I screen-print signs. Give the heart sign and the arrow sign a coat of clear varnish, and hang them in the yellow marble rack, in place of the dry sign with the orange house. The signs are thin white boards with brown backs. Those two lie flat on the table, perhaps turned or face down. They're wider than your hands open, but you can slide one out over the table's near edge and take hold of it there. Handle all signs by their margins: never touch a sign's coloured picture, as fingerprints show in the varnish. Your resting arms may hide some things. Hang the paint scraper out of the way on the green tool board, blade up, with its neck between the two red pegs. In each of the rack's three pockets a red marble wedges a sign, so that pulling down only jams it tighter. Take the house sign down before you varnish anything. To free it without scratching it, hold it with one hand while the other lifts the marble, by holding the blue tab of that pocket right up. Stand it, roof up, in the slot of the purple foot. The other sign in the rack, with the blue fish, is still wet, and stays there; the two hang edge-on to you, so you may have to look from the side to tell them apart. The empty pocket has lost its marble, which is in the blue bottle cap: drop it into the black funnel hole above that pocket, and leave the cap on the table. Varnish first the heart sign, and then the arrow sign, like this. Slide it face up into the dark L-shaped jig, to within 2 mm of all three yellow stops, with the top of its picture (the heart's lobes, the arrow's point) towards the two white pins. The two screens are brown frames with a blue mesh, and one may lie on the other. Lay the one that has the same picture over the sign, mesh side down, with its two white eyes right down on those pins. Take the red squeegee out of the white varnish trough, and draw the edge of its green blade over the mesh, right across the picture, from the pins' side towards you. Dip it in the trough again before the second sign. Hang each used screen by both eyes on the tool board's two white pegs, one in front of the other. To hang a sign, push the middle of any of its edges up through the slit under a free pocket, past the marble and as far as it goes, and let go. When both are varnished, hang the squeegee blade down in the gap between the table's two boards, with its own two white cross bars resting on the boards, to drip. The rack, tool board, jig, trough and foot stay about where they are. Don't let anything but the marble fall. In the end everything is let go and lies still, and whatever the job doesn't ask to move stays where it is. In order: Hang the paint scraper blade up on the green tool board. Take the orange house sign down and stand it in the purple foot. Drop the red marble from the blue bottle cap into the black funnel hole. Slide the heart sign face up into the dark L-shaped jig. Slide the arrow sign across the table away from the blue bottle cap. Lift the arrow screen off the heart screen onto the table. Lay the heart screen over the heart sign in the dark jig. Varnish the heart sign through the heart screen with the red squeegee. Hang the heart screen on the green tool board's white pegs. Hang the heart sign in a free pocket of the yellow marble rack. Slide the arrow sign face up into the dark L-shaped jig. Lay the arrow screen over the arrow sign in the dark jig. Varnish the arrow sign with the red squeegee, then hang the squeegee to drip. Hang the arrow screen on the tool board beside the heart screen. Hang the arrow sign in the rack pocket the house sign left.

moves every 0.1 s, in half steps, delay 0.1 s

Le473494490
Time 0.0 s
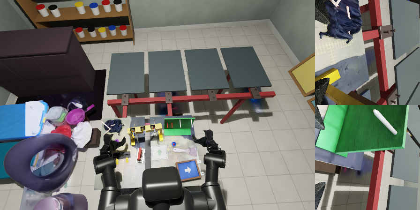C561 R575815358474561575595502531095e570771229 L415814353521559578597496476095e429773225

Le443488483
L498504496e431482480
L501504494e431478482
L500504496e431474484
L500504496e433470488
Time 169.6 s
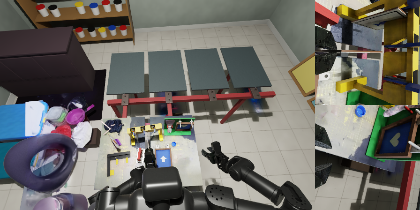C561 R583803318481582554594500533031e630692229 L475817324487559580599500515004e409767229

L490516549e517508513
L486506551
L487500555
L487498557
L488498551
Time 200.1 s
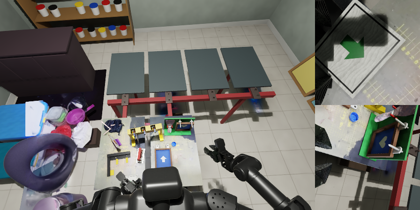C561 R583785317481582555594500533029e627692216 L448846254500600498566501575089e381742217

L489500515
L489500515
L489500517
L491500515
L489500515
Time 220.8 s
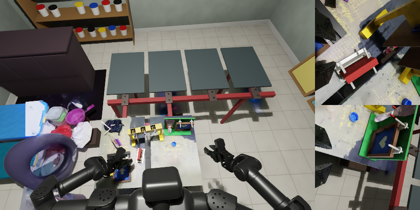C561 R583785317481582555594500533029e627692216 L439815306529587540585496447043e368708239

L566464526481450510500
L568472526477458512500
L568480526473462512500
L552500524479474506500
L536518523490486503500
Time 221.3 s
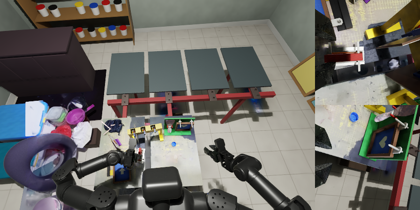C561 R583785317481582555594500533029e627692216 L455810310503597525599500487043e376723260

L511524513496492502500
L506520502e507498515
L498510500e501492510
L496500506
L498498506
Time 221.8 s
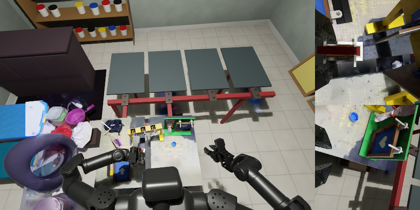C561 R583785317481582555594500533029e627692216 L457814311502597523600500491043e380726265

L498500504
hold
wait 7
L498514502
L498530504500502502500
L498536498
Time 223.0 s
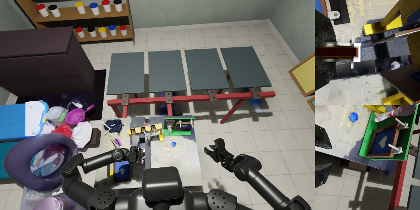C561 R583785317481582555594500533029e627692216 L456815313501597524600501491043e380726266

L504534496
L502526498
L504520496
L502510496
L504504496
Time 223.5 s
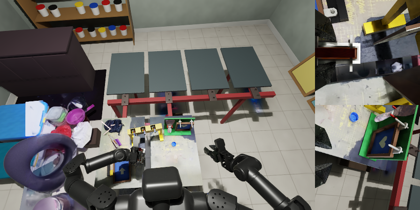C561 R583785317481582555594500533029e627692216 L456822313501597524599502490043e382729266

hold
hold
hold
hold
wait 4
L500500500500500500467
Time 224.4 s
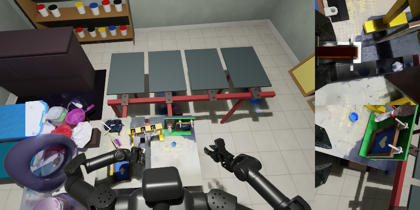C561 R583785317481582555594500533029e627692216 L456822313501597523599501490043e382729266

L500500500500500500467
L500500500500500500474
L500500500500500500490
L498500500500500500493
L498500500500500500493
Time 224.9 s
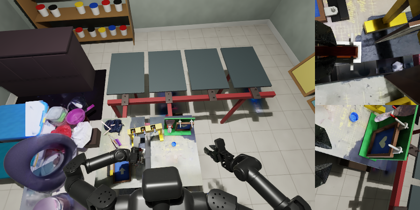C561 R583785317481582555594500533029e627692216 L456822313501597523599501490018e382729266

L498500500500500500493
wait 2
L500476500
L500452500
L502430504502504498490
L498424504502508496490
L480448498506530495490
L464472495511550493490
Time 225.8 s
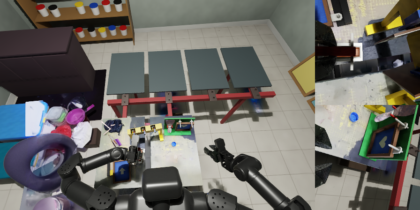C561 R583785317481582555594500533029e627692216 L455810311504597522599499484018e379723264

L441490485506560501490
L431496484505562506490
L435500486505562510490
L441502485503562514490
L451502490499564514490
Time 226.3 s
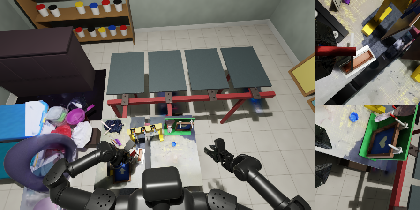C561 R583785317481582555594500533029e627692216 L441810306514597520575503434018e372713255

L450500494497564514490
L436504476503562508490
L433510464508554501490
L440512449504544498490e473462387
L444522431508544499490e482460376
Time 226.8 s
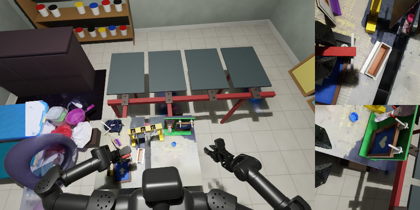C561 R583785317481582555594500533029e627692216 L427811304516597517535511407018e368708245

L449534419512540499490
L467546437506520499490
L485550467500506500490
L499536490
L504526494
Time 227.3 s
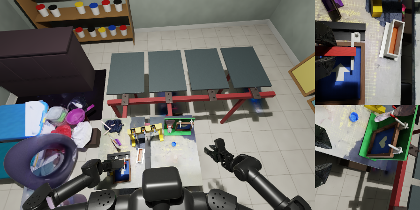C561 R583785317481582555594500533029e627692216 L418819293520596521513518403018e366702228

L502512498
L502504500
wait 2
L502502500
L502504502
L502506502
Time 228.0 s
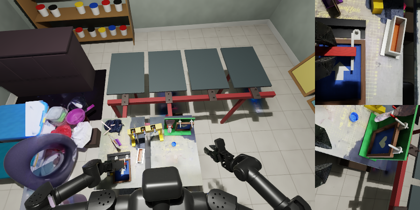C561 R583785317481582555594500533029e627692216 L418822293521596520513518402018e366703229

L504508500
L504508500
L500500500
hold
L500498500
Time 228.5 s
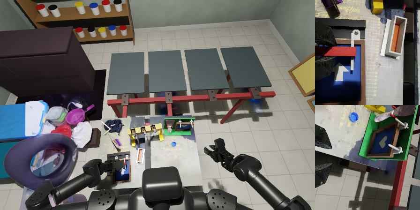C561 R583785317481582555594500533029e627692216 L418822293521596521513518403018e366703230

hold
L501500492
L501500484
L506504478
L506506478
L506506474
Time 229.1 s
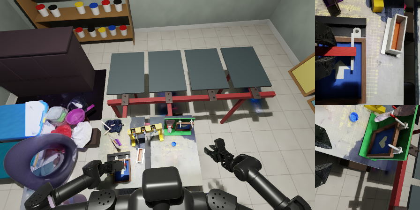C561 R583785317481582555594500533029e627692216 L418822292520596522513519403018e367702228

L507506468
L507506466
L507504464
L507502464
L505502466
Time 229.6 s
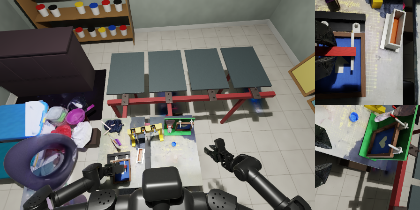C561 R583785317481582555594500533029e627692216 L419822287521595522512520403018e367701226

L502500472
L504500474
L506504476
L504506476
L504506472
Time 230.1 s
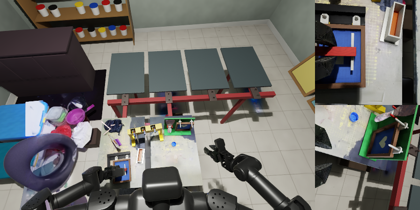C561 R583785317481582555594500533029e627692216 L420822282521595522512519403018e367700224

L505506466
L505504466
L505506466
L505506466
L505506464
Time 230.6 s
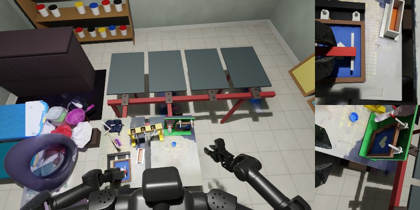C561 R583785317481582555594500533029e627692216 L420822278520595523512520403018e367698222

L505504462
L505502462
L505502466
L505502470
L504502472
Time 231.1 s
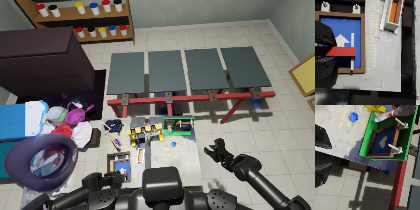C561 R583785317481582555594500533029e627692216 L421822272520595522512519403018e367696219

L504504474
L506502474
L506502476
L504502476
L502502478
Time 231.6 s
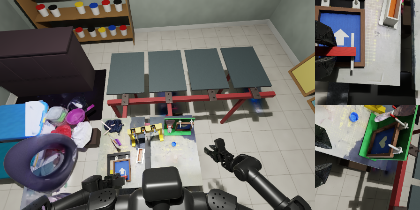C561 R583785317481582555594500533029e627692216 L422822269521595522512519403018e368695218

L502502482
L503502488
L503502490
L503502490
L500500500500500500490
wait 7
L500476498
L500454500
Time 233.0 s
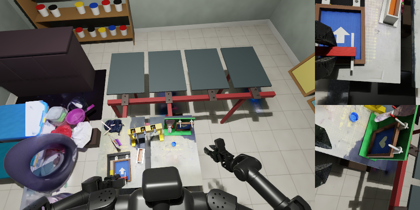C561 R583785317481582555594500533029e627692216 L422822267521596521513519403018e368694217

L513448513502484494490
L525456518503470486490
L534470521504456480490
L538484521502446476490
L544488522500444474490
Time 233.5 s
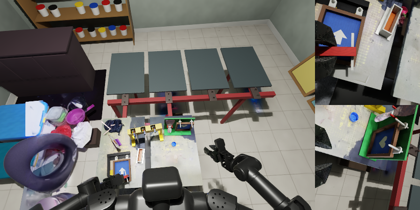C561 R583785317481582555594500533029e627692216 L427813268525593526539515409018e370690209

L542488524500442476490
L544490526502442474490
L548490528502444472490
L548496528500444472490e492524521
L552498530500444472490e486530541
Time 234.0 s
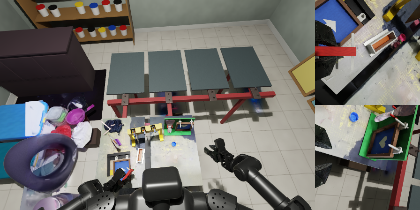C561 R583785317481582555594500533029e627692216 L439811274529587541582499443018e371697208

L568506524490446473490
L581512521482448474490
L602514525473458488490
L611526515462466501490
L609526519468482519490
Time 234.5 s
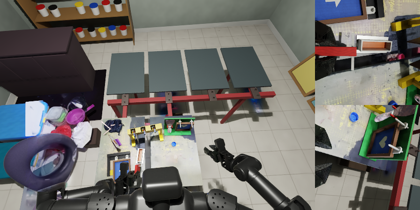C561 R583785317481582555594500533029e627692216 L457814280522589539598480492018e370712238

L595530520475488534490
L573532516484494525490
L553536513493498513490
L515544507497498508490
L510546503
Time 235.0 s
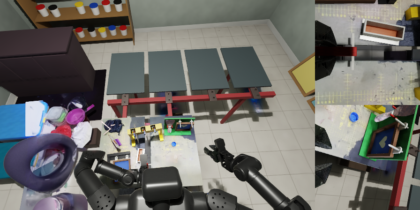C561 R583785317481582555594500533029e627692216 L473823283499597524600500504018e393730281

L500548500e521514510
L500548498e523514512
L498544500
L498542502
L500532498
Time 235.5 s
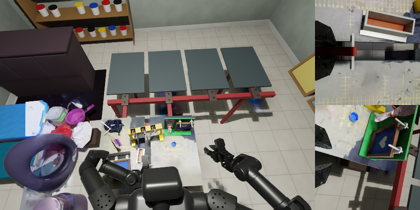C561 R583785317481582555594500533029e627692216 L473834284499597524600500504018e398734282

L500522498
L502510500
L502504500
hold
hold
L502502500500500500523
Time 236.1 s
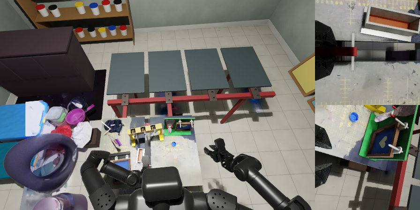C561 R583785317481582555594500533029e627692216 L473838283499597524600500504018e399736282

L502502500500500500523
L502500500500500500519
L502500500500500500508
hold
hold
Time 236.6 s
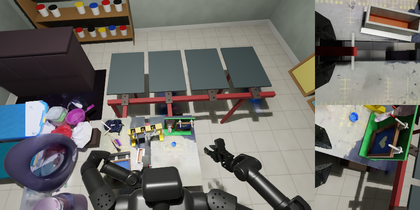C561 R583785317481582555594500533029e627692216 L473838283499597524600500504039e399735282

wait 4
L500478500
L500456500
L495446512507504493500
L488446521513510485500
L467458529524520474500
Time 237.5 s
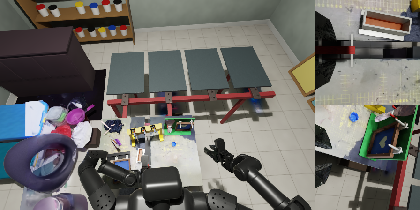C561 R583785317481582555594500533029e627692216 L473830285503596527600496502040e394731279

L457468538531526464500
L430478526533530471500
L424474520536534475500
L412484515535538485500
L406490518535542491500
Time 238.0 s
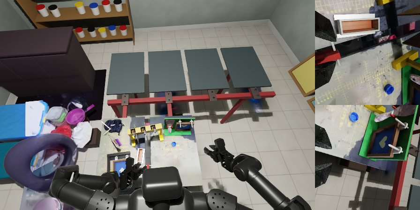C561 R583785317481582555594500533029e627692216 L463821292542578547590472466040e372715255

L407500528530546499500
L409508536528548504500
L414508541523552510500
L412510539519554512500
L414510539517554515500
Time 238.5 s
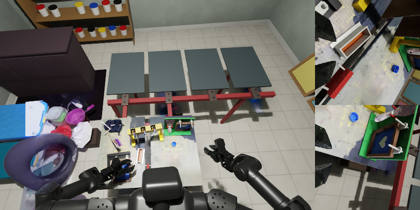C561 R583785317481582555594500533029e627692216 L444822296564567537562484423040e367709235

L415514533515556517500
L423510530511554517500
L426512526511552517500
L450520522509536511500
L469534511503522508500
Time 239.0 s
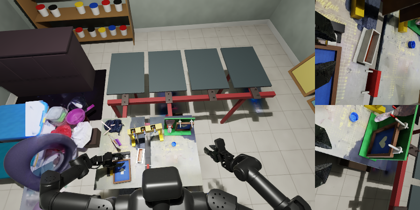C561 R583785317481582555594500533029e627692216 L425824302567573513520499402040e369708247

L486532497500510504500
L496522498
L498512496
L500504496
hold
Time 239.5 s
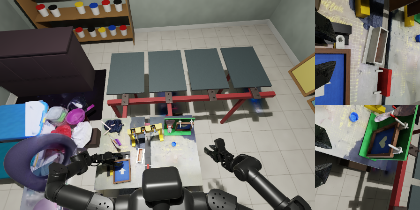C561 R583785317481582555594500533029e627692216 L423830303566574509513501401040e371710255

hold
L504514502500500502490
L506528504500500502490
L508534501498502500492
L504534496
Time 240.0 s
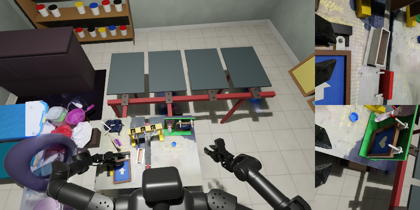C561 R583785317481582555594500533029e627692216 L423833304566574510514501401032e372712258

L502528494
L500520496
L500508498
hold
hold
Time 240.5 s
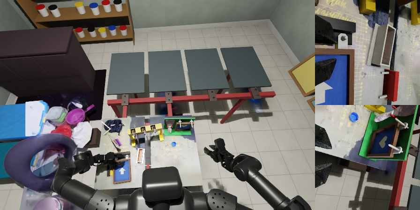C561 R583785317481582555594500533029e627692216 L424837304566575509513500401030e375715262

hold
L500500500500500500476
L500500500500500500476
L500500500500500500482
L500500500500498500495
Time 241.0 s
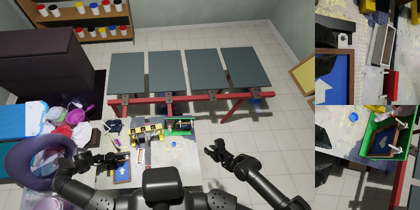C561 R583785317481582555594500533029e627692216 L424837303566574509513500401012e375715262

L500500500500498500495
L500500500500500500495
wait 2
L500486500
L500470500
L500458502
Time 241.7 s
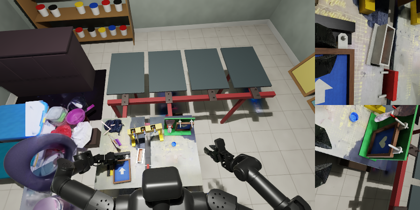C561 R583785317481582555594500533029e627692216 L424836303566575509513500401012e374714261

L500454502
L524446506508508497490
L545438510515516493490
L577434515523528490490
L593436516529536488490
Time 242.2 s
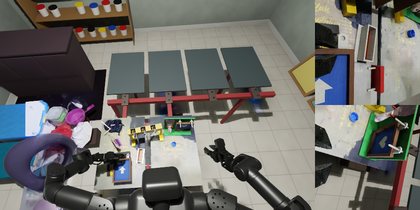C561 R583785317481582555594500533029e627692216 L430824304568572508504506400012e371708255

L607434519533540487490
L607436519533538487490
L607438519533536489490
L605438519535534489490
L607438521539530489490e512498527
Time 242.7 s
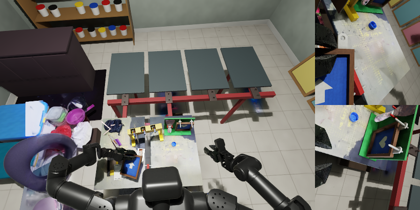C561 R583785317481582555594500533029e627692216 L455809308577564504474536410012e373706262

L607442521541528491490e514498527
L611446521545526492490
L611448521549526492490
L613452522551522492490
L612458524553518490490
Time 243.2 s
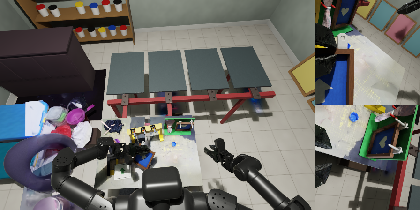C561 R583785317481582555594500533029e627692216 L481796315582556510459570441012e378705270

L615466520555514489490
L617474520555512487490
L619484516552506482490
L617494520548500480490
L617506518536490479490
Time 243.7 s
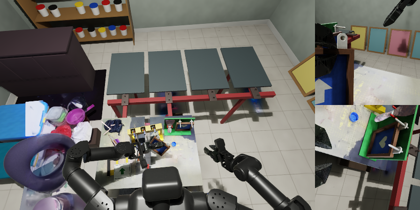C561 R583785317481582555594500533029e627692216 L510789324589536528466593487012e388712282

L617512522528482476490
L614516524520474476490e599624516
L612520528512468475490
L610522529504460472490
L610524533498454474490
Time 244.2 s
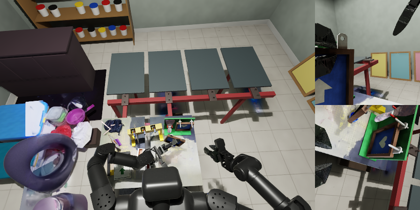C561 R583785317481582555594500533029e627692216 L538791334584509554486599504012e412738288

L594520532496460480490
L575514538495468484490
L538510547497480490490
L516504548498490496490
L499502540
